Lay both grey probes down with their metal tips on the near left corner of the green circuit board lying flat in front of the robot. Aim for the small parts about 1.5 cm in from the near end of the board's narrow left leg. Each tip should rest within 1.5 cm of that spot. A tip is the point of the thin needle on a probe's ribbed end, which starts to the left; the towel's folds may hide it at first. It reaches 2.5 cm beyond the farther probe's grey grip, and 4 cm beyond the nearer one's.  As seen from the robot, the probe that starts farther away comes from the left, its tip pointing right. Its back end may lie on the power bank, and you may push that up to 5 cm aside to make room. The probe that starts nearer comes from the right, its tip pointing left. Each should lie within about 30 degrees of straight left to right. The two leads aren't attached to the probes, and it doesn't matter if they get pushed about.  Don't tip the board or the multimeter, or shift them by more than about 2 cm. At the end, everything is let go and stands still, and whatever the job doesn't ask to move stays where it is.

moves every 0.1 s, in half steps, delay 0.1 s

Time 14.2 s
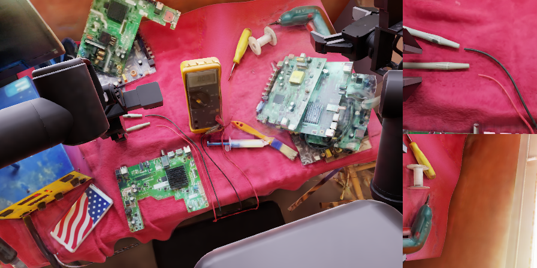C575 R571654354457555571586500551107e594654243 L451692301500600501531501405030e412591249

L499512502
L500512500
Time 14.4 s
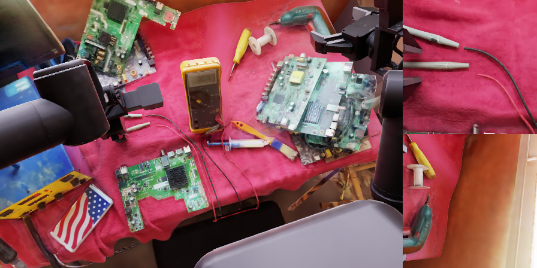C575 R571654354457555571586500551107e594654243 L451693301500600501531501405029e412591249

L500510500
L502510501
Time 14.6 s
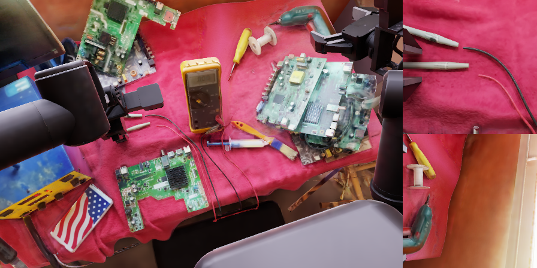C575 R571654354457555571586500551107e594654243 L451694301500600501531501405029e412592249

L502510501
L501508498
